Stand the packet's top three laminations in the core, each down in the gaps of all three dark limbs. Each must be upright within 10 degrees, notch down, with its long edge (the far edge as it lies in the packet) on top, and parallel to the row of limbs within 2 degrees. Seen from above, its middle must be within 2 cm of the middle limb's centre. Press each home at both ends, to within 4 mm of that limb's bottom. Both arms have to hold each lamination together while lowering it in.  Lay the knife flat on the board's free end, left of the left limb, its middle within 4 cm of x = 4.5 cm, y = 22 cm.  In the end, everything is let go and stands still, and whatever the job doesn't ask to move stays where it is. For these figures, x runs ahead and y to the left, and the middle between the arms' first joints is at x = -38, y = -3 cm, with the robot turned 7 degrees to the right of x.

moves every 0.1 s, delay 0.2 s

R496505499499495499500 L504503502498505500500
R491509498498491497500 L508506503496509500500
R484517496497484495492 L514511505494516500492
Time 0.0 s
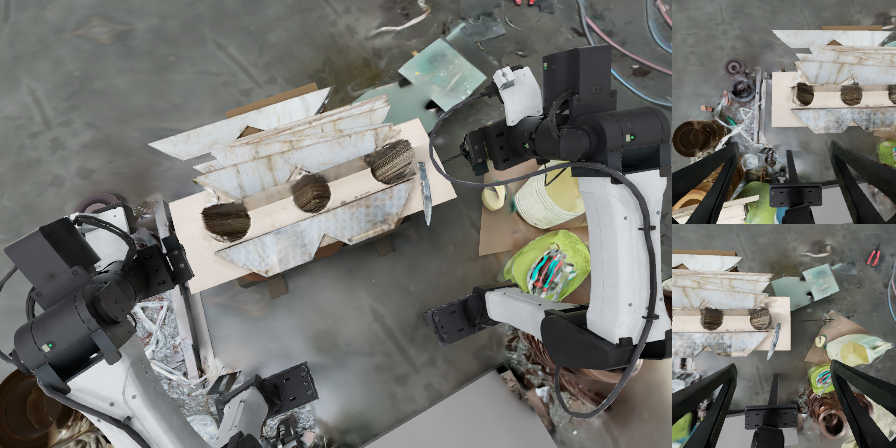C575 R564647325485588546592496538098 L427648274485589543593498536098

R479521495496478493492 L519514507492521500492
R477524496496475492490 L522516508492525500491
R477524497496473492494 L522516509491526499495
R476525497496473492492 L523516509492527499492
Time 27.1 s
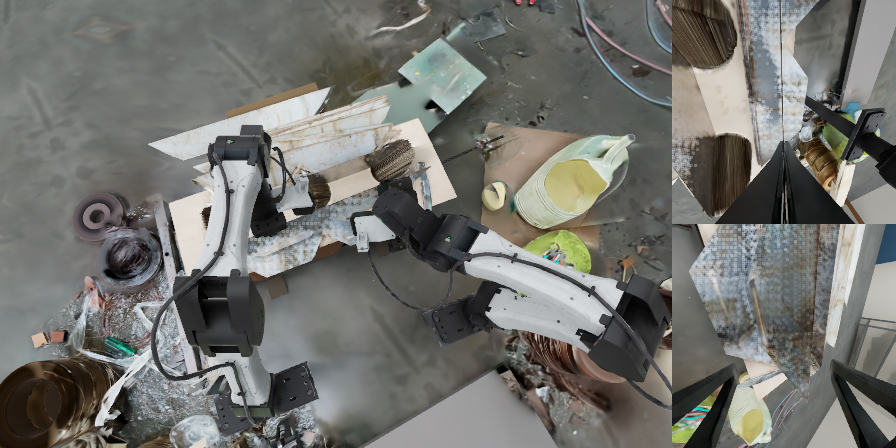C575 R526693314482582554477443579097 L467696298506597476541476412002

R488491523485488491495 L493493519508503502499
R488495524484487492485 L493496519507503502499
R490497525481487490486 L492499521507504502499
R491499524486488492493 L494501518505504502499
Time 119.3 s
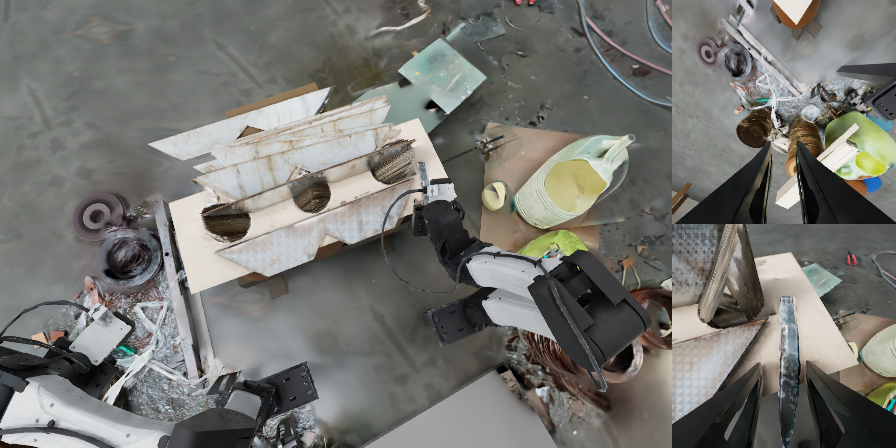C575 R554722323493564576599498510046 L398679234487599507586515452027

R501502499
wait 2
R501502499
R501504499
R500503499
R500503500
R500502500
R500502500
R500502500
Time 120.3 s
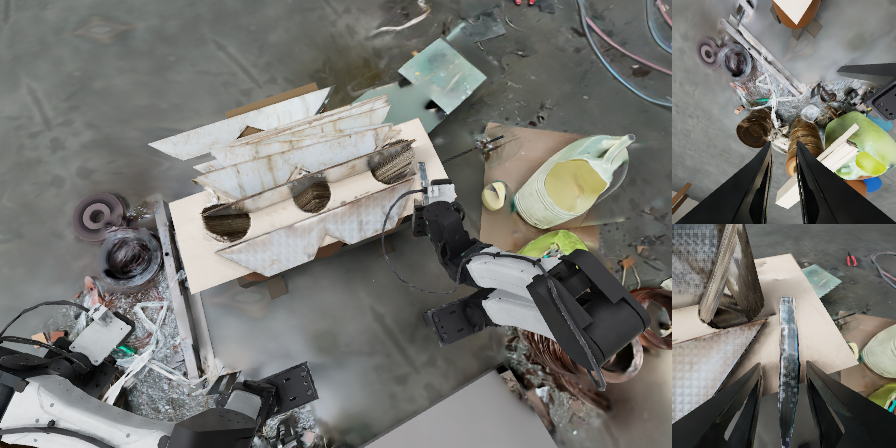C575 R554722323493564577599498510046 L398679234487599507586515452027

R500502500
R500502500
R500502499
R500502499
R500502500
R500502500
R500502499
R500502500
hold
R500501500
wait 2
R500501500499499499476
R500501500499499499476
R500501500499500499488
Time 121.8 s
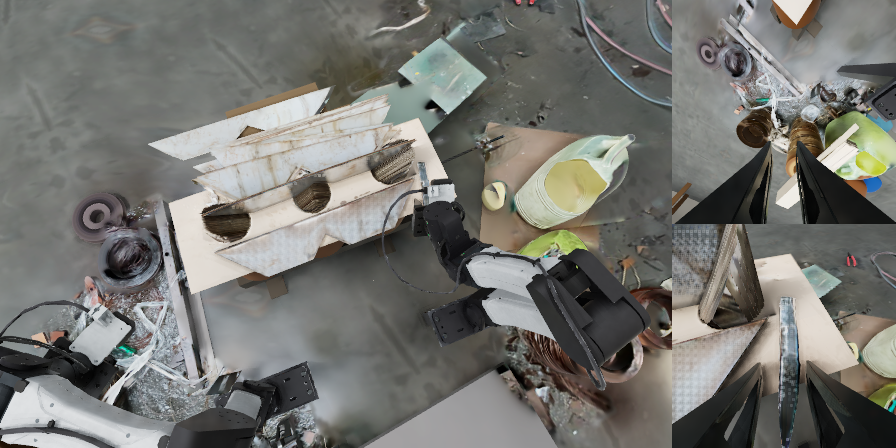C575 R554721323493564577599499510035 L398679234487599507586515452027

hold
hold
hold
R500501500499500499488
R500501500499500499488
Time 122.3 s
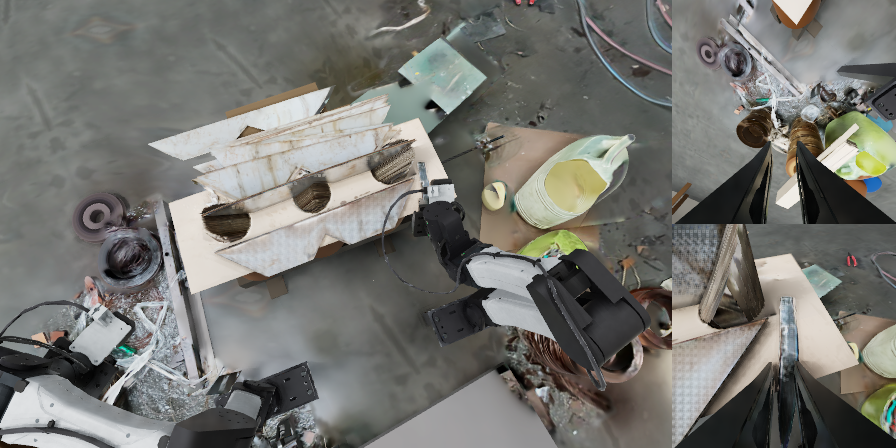C575 R554721323493564577599498510023 L398679234487599507586515452027

R500500500499500499493
R500500500500500499495
R500500500500500500495
R500501500499500500495
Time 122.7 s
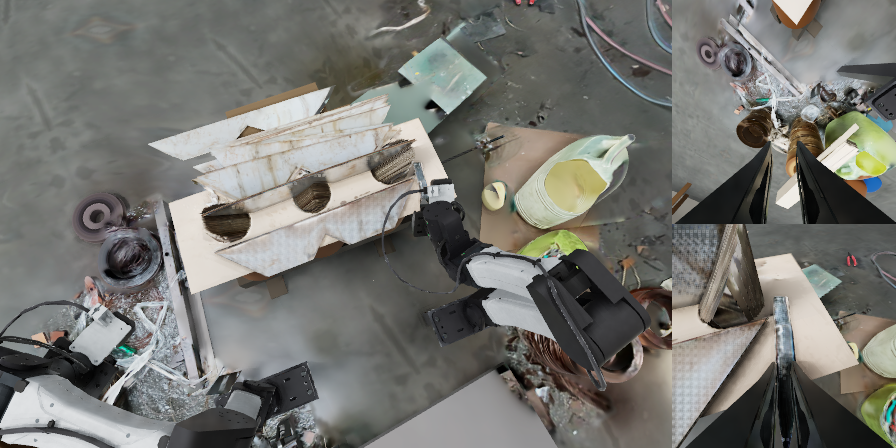C575 R554721323493564577599498510017 L398679234487599507586515452027

R500501500499500499484
hold
hold
hold
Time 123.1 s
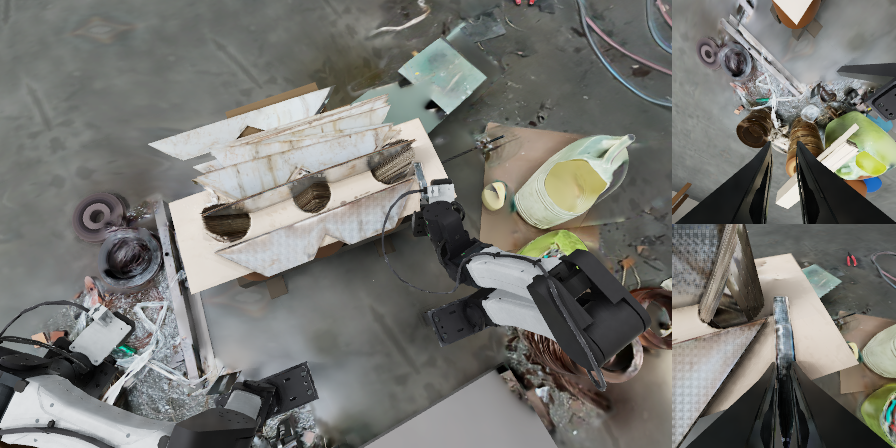C575 R554721323493564577599498510016 L398679234487599507586515452027

hold
R500494501500500500490
R500488501499500501490
R500482500
R497474504
R493475509504499504490
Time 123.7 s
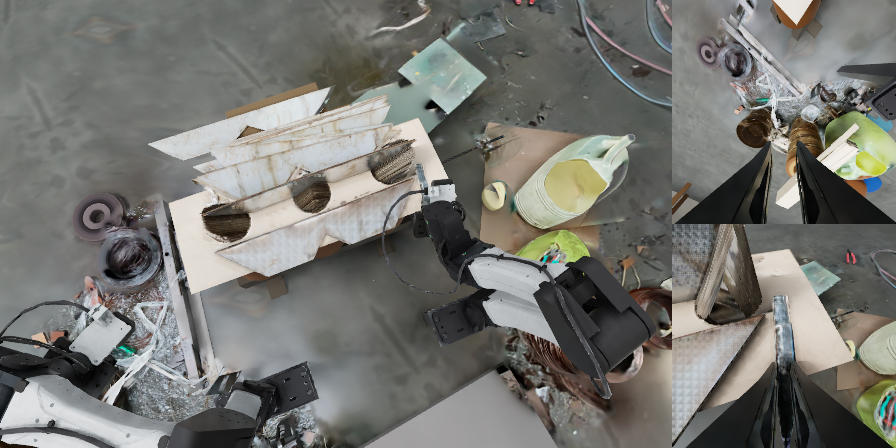C575 R556721321496568574599495510016 L398679234487599507586515452027

R490475514507499506490
R488477516507499506490
R488477516507499506490
R488477516507499507490
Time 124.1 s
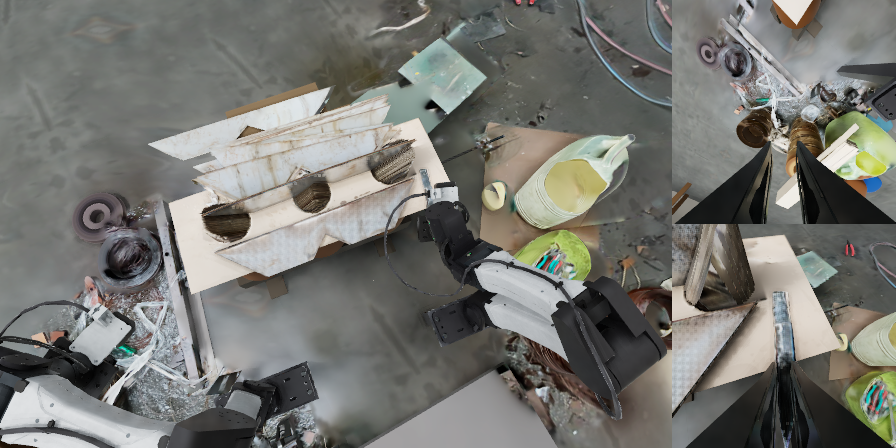C575 R558721319498570571599493510016 L398679234487599507586515452027

R488477516507499507490
R488477516507499506490
R488479514507499505490
R492485510505500503490
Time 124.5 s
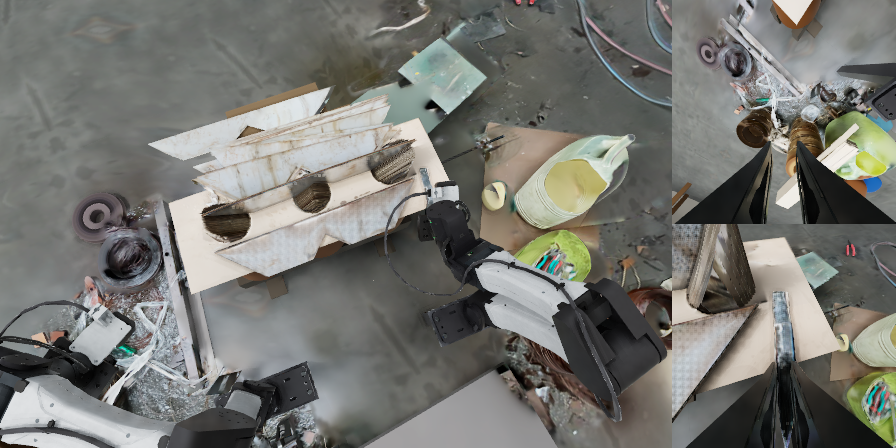C575 R557719320496569572599495511016 L398679234487599507586515452027

R496492505503500502490
R497495503
R497497502
R498498501
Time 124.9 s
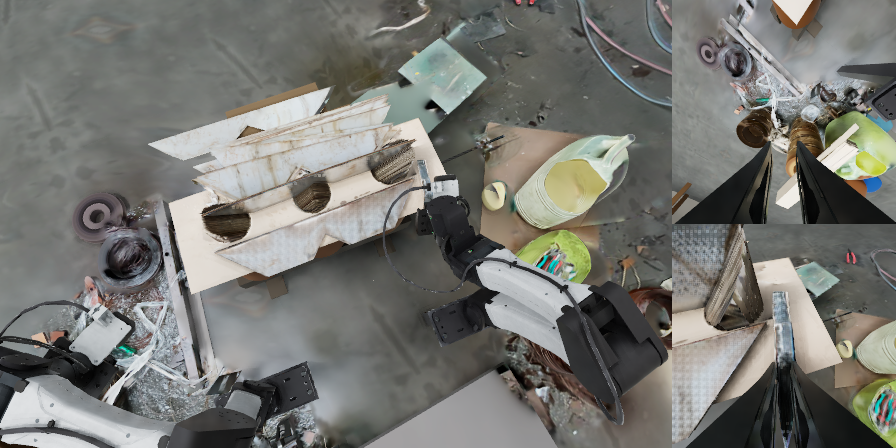C575 R555716322494566574599497511016 L398679234487599507586515452027

hold
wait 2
R502479499502501500490
R503458498504500500490
R502436499508500502490
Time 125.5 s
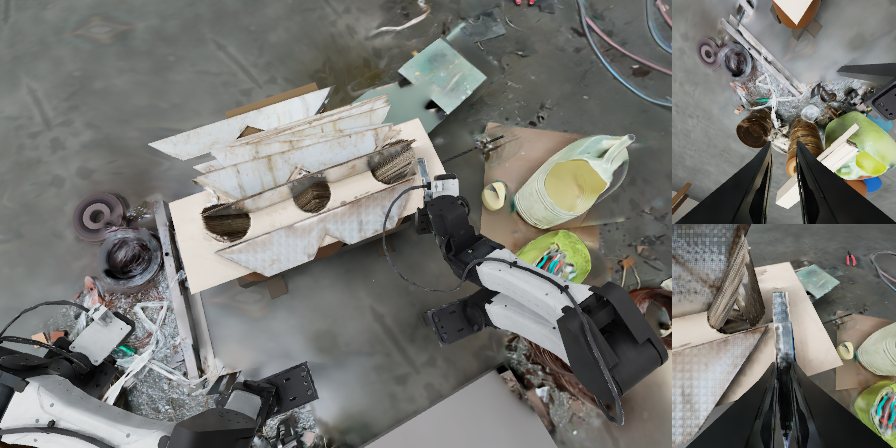C575 R555715322494567574599497511016 L398679234487599507586515452027

R500428500509501502490
R499436496507500500490
R498444495506500500490
R491461491504499499490
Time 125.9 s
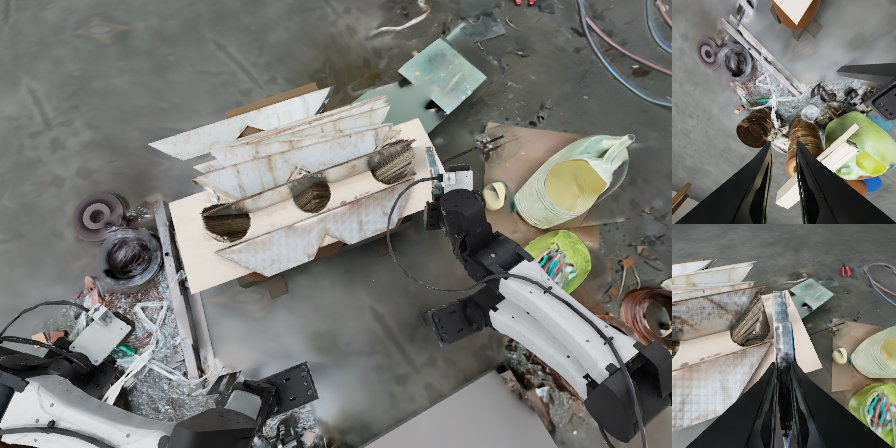C575 R555693321492561579599499511016 L398679234487599507586515452027

R484474488503498499490
R474489488501498499490
R470498490500499499490
R472503493
